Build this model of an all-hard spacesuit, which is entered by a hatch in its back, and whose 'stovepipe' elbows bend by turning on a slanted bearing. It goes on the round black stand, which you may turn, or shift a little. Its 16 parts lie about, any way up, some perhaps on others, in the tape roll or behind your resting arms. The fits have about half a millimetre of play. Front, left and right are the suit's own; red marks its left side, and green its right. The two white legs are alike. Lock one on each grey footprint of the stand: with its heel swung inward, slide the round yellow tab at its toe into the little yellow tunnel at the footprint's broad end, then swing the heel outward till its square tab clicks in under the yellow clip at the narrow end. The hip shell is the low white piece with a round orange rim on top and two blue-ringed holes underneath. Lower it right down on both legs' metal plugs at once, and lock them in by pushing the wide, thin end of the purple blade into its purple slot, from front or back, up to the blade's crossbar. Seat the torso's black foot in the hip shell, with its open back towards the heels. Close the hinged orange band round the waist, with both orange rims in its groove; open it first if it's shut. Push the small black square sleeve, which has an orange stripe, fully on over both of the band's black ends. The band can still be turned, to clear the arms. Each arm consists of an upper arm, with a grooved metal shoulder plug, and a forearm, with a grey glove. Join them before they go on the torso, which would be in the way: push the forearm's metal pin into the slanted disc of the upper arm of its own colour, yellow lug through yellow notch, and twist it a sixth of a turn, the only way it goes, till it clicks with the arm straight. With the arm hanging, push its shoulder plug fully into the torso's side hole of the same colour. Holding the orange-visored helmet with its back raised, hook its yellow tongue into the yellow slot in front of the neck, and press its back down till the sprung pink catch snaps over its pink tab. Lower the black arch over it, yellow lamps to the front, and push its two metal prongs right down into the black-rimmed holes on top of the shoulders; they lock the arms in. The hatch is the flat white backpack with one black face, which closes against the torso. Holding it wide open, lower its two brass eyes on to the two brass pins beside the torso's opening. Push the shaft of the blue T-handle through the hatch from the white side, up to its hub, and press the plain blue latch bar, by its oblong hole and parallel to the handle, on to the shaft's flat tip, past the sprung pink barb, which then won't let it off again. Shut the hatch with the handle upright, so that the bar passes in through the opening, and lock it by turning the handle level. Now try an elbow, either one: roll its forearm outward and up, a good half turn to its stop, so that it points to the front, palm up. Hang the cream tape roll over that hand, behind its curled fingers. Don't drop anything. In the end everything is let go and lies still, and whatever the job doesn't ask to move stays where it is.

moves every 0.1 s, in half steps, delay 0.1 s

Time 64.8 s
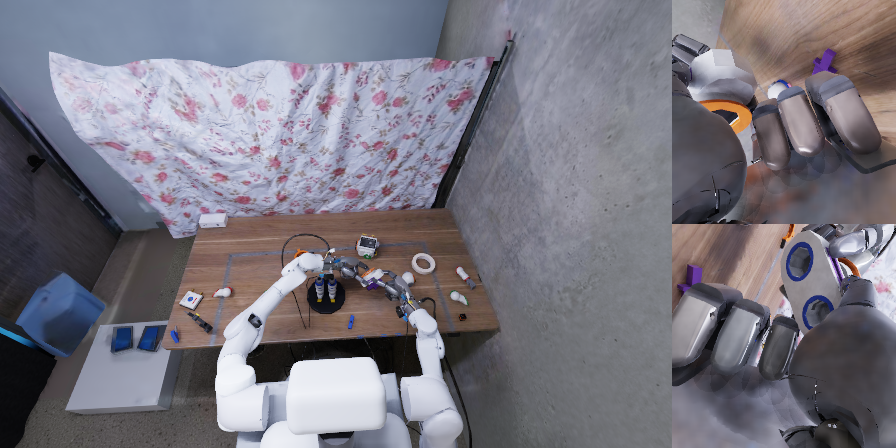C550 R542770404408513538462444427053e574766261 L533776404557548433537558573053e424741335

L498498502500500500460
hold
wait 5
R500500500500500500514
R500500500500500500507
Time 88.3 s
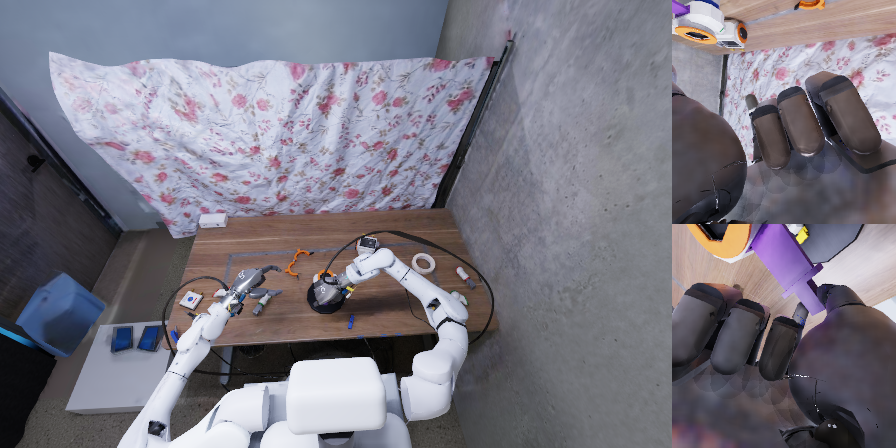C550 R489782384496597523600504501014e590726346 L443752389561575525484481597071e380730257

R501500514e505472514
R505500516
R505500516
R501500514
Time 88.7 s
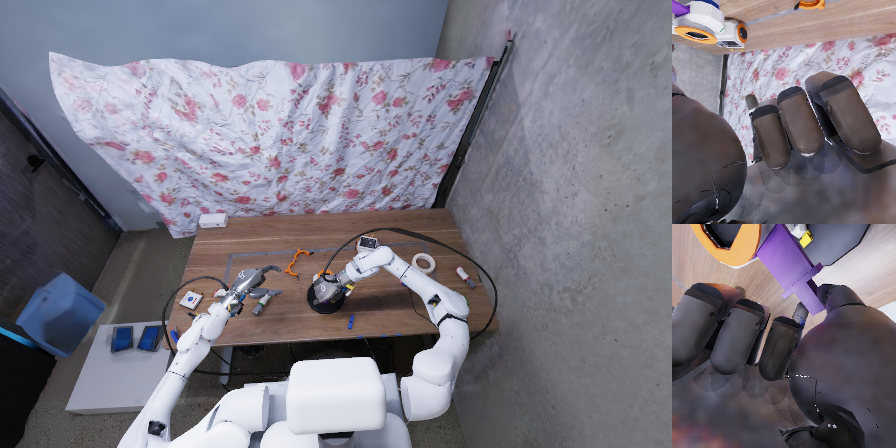C550 R489782387496597523600504501014e590723347 L443752389561575525484481597071e380730257

R499500512
R499500514e499478512
R501500512e501474512
R505500516
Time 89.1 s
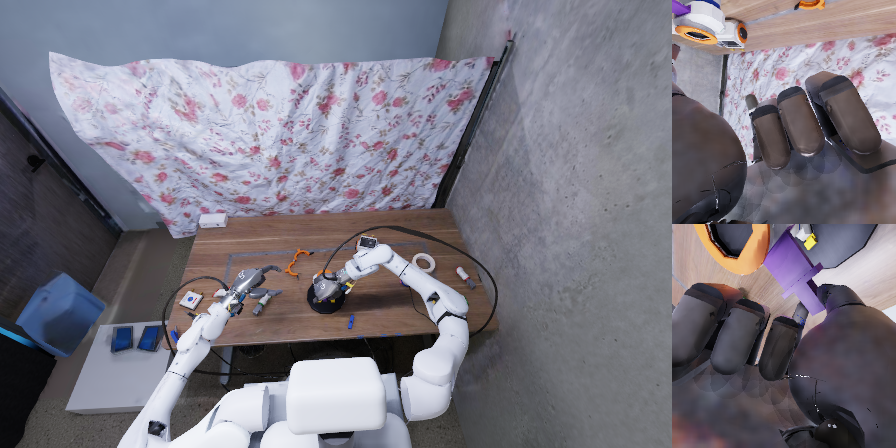C550 R489782388495597523600504502014e589721349 L443752389561575525484481597071e380730257

R505500518
R501498514
R499498512
R499500514
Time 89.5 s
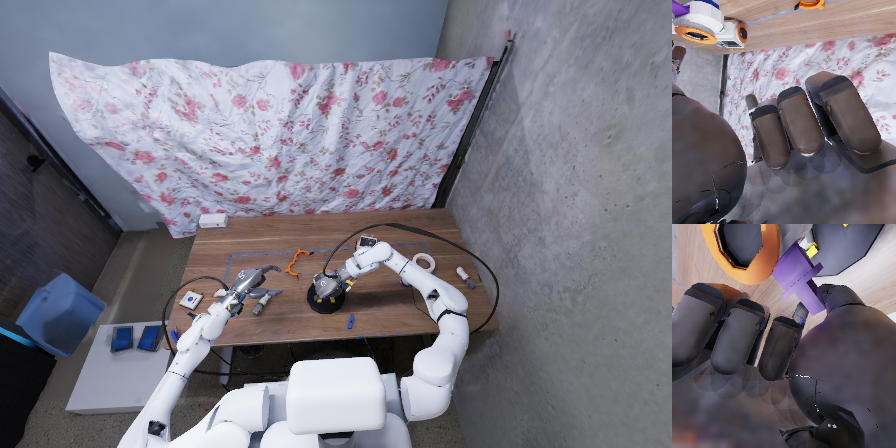C550 R489783391496597523600504501014e589719350 L443752389561575525484481597071e380730257

R501500512e499478510
R501498512e499474512
R505500516
R503500514
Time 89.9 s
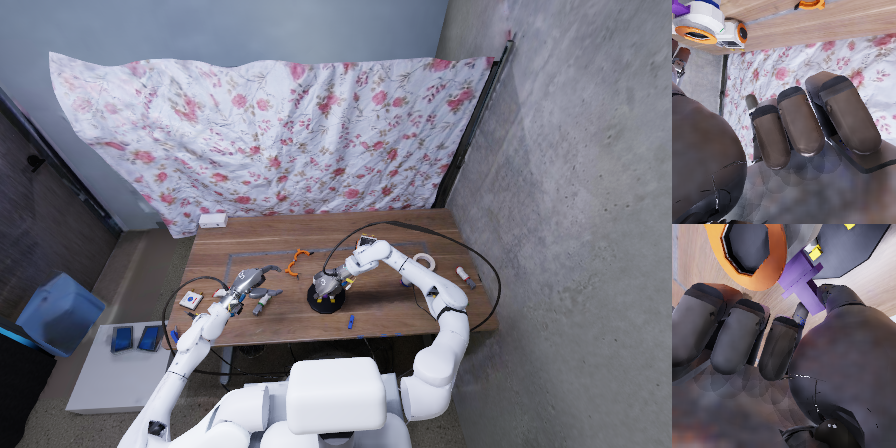C550 R489783393496597523600504501014e588717351 L443752389561575525484481597071e380730257

R501500514
R501500516
R501498514e495480510
R499498512e497476510
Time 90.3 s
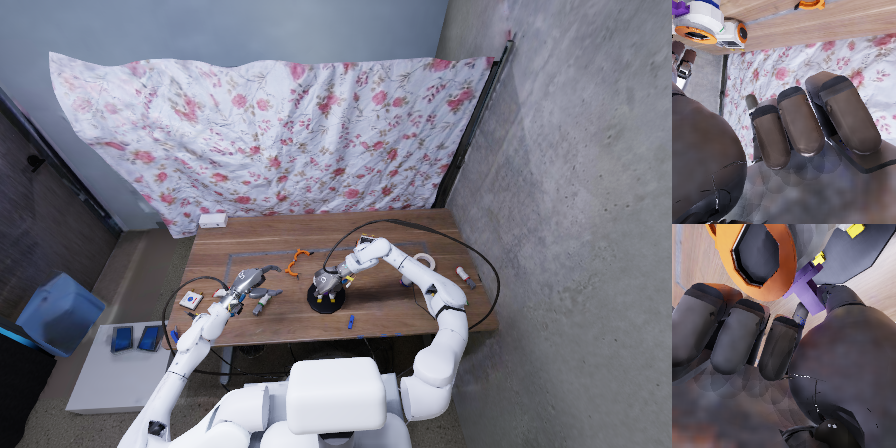C550 R489783395495597523600504501014e587715352 L443752389561575525484481597071e380730257

R503500516
R503500514
R501500508
R502500506
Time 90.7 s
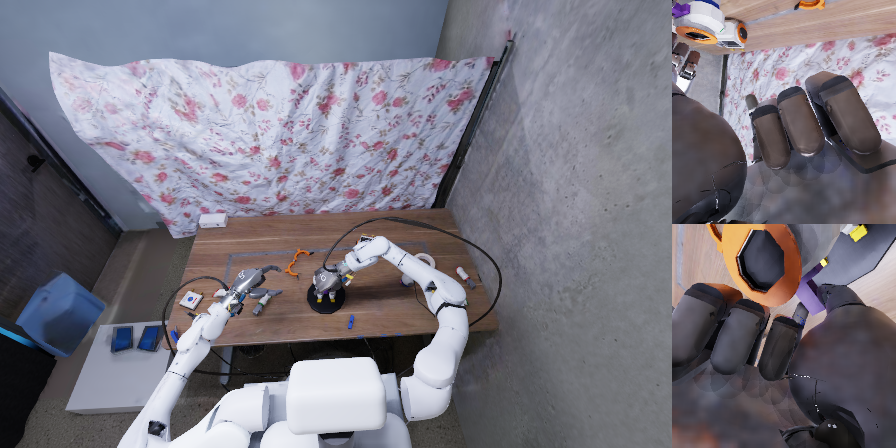C550 R489783397496597522600504502014e587713354 L443752389561575525484481597071e380730257

R502500506
R502500506
R502500506
R500500500
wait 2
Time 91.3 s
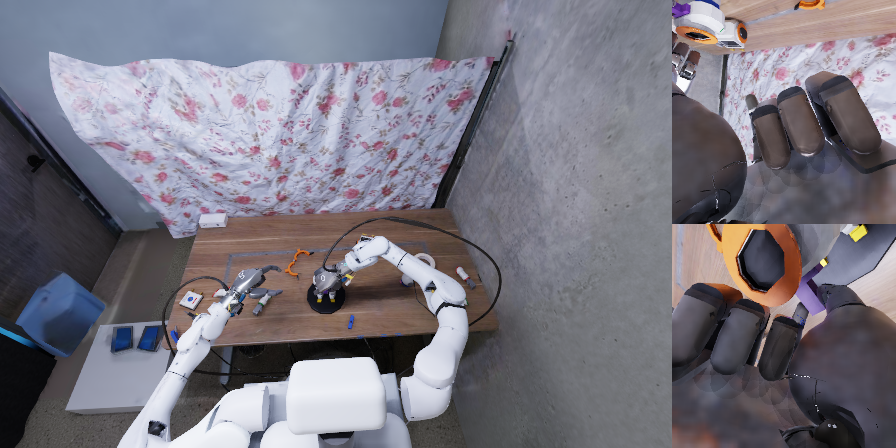C550 R489783397496597523600504501014e586713354 L443752389561575525484481597071e380730257

hold
hold
R500500500498500500514
R500500500498500500510
R500496504500500500521
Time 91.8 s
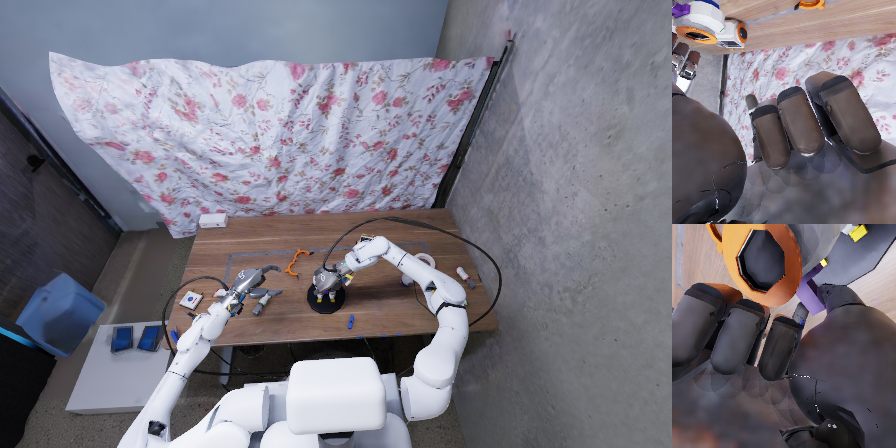C550 R489783397496597522600504501020e586713354 L443752389561575525484481597071e380730257

R500492504500498500516
R500492502500498500508
R498494500e502486504
Re502488502
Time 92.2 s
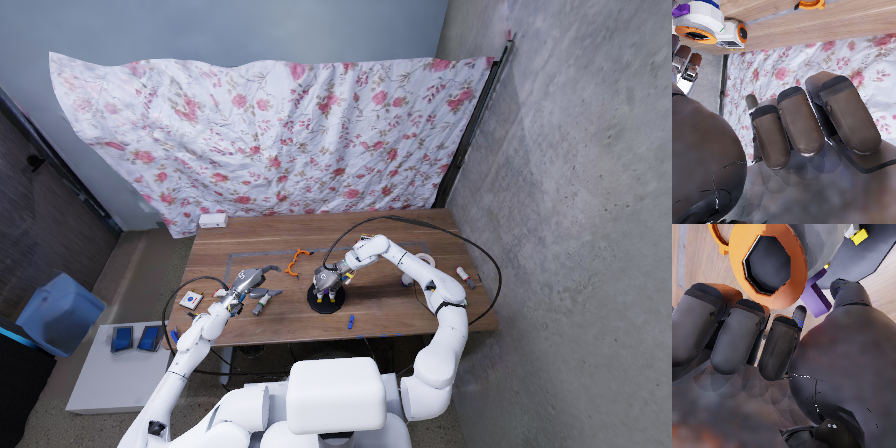C550 R489782398496597523600504501034e586712354 L443752389561575525484481597071e380730257

hold
hold
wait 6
R504472500498504502500
R508444501498506502500
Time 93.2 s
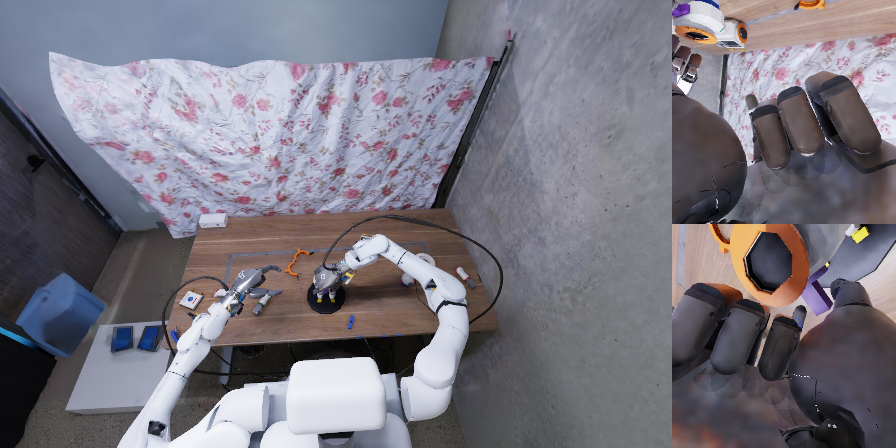C550 R489780396496598521600504501035e588710354 L443752389561575525484481597071e380730257

R522434524500518504500
R533436538498528506500
R545460551496534506500
R544478555495536508500
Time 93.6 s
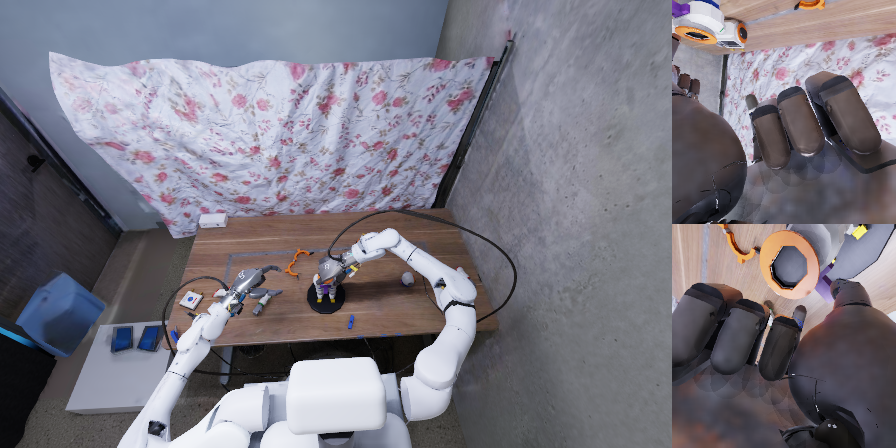C550 R494768402495598519598508484035e594706351 L443752389561575525484481597071e380730257

R544492555493538508500
R545500551491536507500
R545504551491536507500
R546506555491536507500
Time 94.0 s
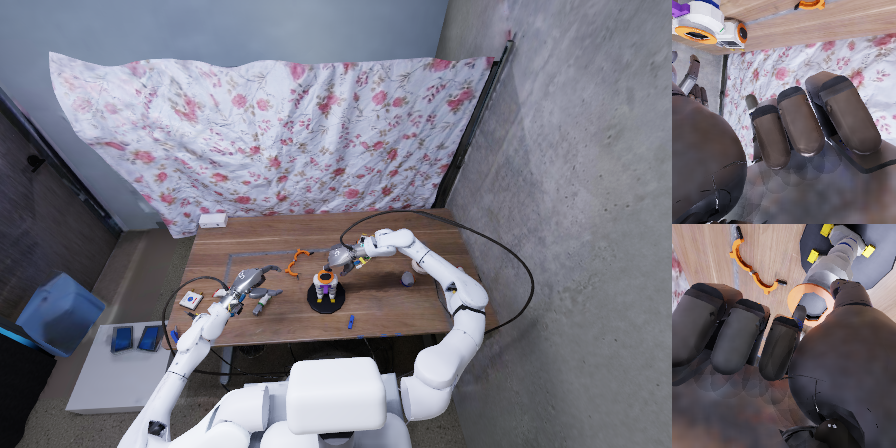C550 R502766413493599515590513458035e600706347 L443752389561575525484481597071e380730257

R548510557492536505512
R548512557492536505512
R548512557491538507517
R550514560491538507513
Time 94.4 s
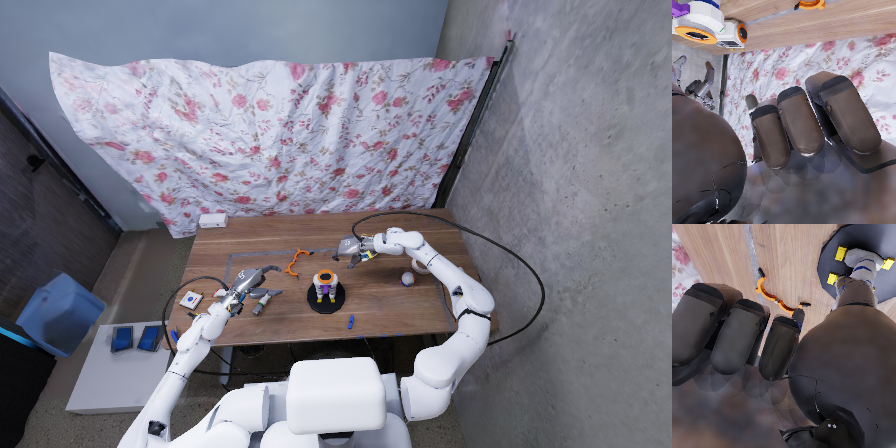C550 R511767425491599511576514436051e603708344 L443752389561575525484481597071e380730257

R532512534496522504506
R532512534496520504513
R537512547493528508512
R533512538496522504506
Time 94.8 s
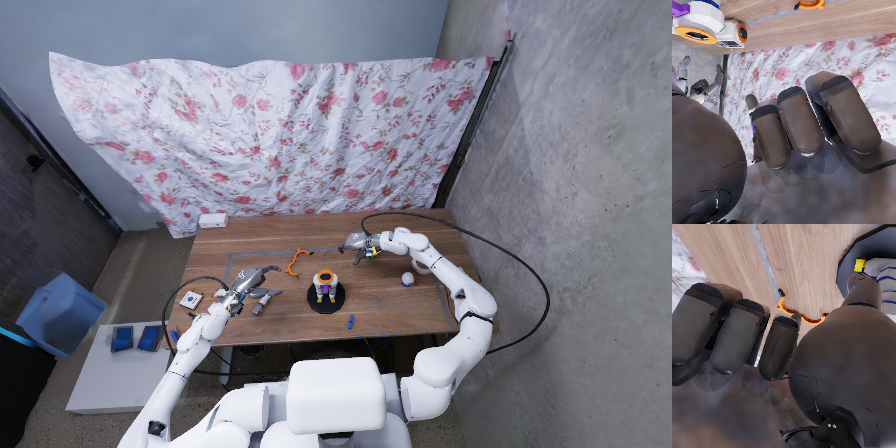C550 R517768434488599509562514423067e605709342 L443752389561575525484481597071e380730257

R534514536494524504513
R537516547491530507512
R530514534496522504505
R528516534496522504513
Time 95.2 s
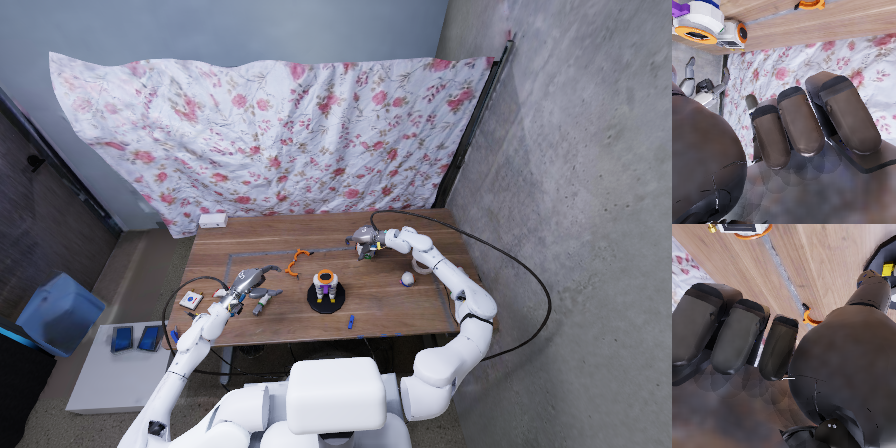C550 R524771441486599507548513413078e605710342 L443752389561575525484481597071e380730257

R535516544493530508512
R528516534494522504506
R528518532494522504500
R531518544493528508500
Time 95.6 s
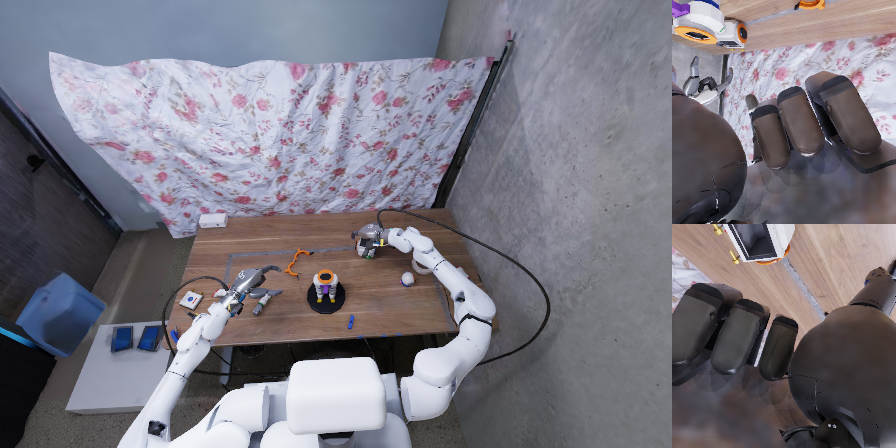C550 R529773449483598506532511406089e604712342 L443752389561575525484481597071e380730257

R544526555491536507500
R543528553491536509500
R539530551491536509500
R539534551491536507500
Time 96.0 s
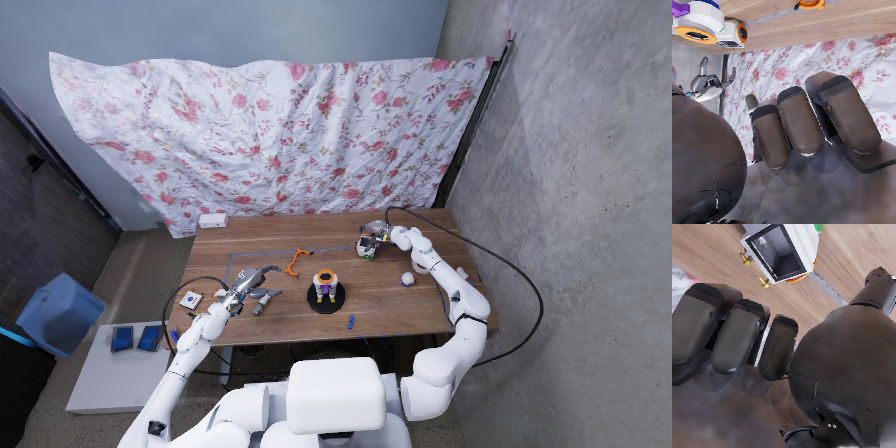C550 R538777460479598505506507400090e601715344 L443752389561575525484481597071e380730257

R533538546491534507500
R525536538493528508500
R520532527494522506500
R513532519496514504500
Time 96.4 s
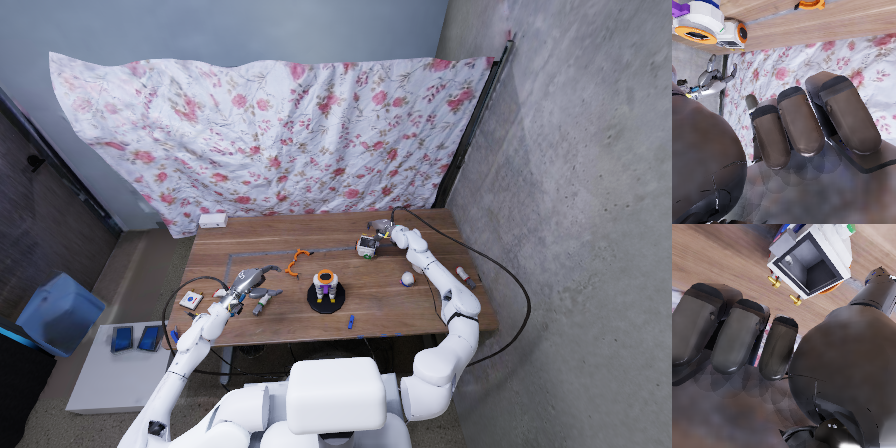C550 R544783468475597505486502401090e596718346 L443752389561575525484481597071e380730257

R505532512498510502500
R503530508498508502500
R502526504498506502500
R504522504
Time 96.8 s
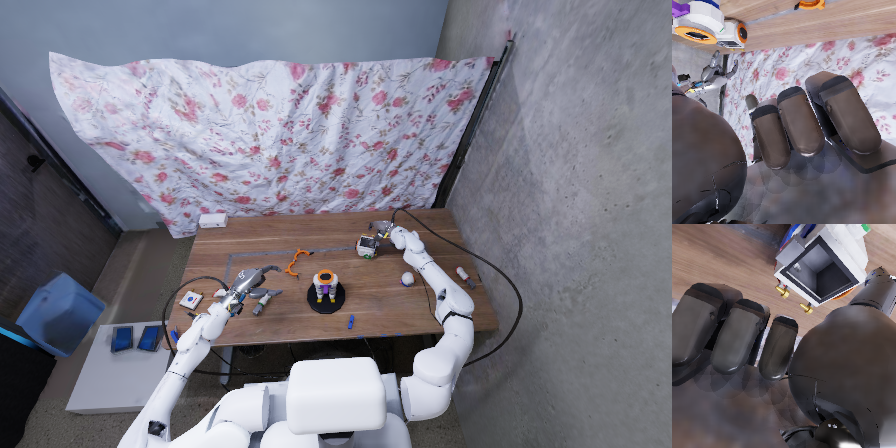C550 R545788471474596506480501402090e593720347 L443752389561575525484481597071e380730257

R502522502498504500500
R502520502
R500520502498504500500
R502520502
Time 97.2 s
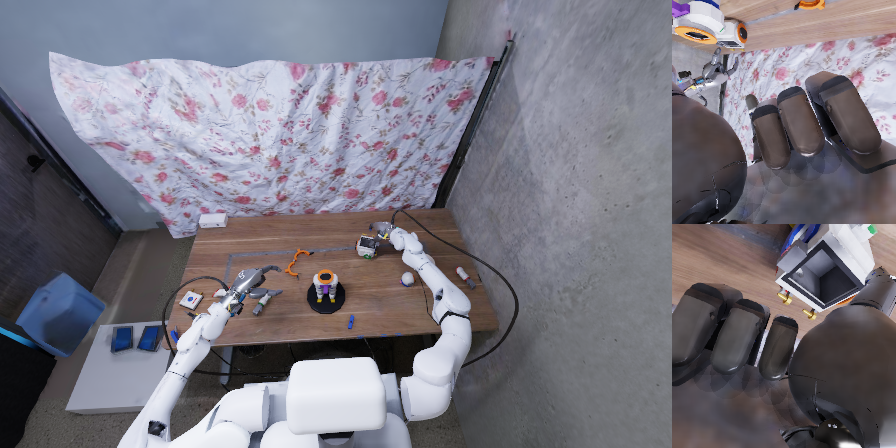C550 R545791472474596506478500403090e591721348 L443752389561575525484481597071e380730257

R502514500
R502508498
R500504498
R500504498
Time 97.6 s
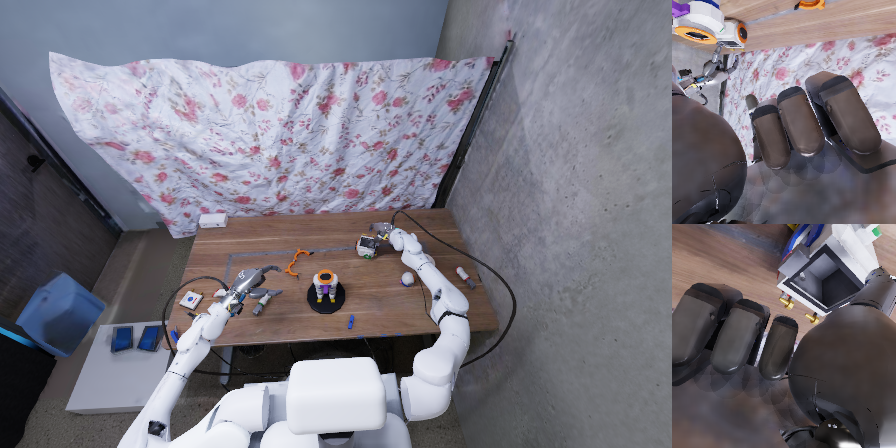C550 R546792472474596506477500403090e590721348 L443752389561575525484481597071e380730257

R500504498
R500504498
R500504500
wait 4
R496516498500502502500
R496530498
